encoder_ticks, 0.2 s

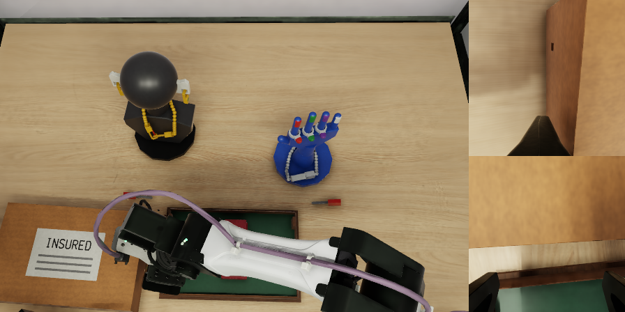R joints 69 117 82 -34 -5 -12, 156 132 52, 6 38 -93, 99 -14 0, 78. L joints 50 93 55 -60 15 54, 183 452 58, 11 -26 -96, -9 -96 25, 0. Camera 6 -1 871, 40 -1 -92, -1 -100 1
2829,3376,2980,1665,1988,1908,78,2614,3101,2673,1367,2218,2659,0

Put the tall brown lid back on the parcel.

2831,3382,2984,1690,1969,1889,79,2614,3101,2673,1367,2218,2659,0
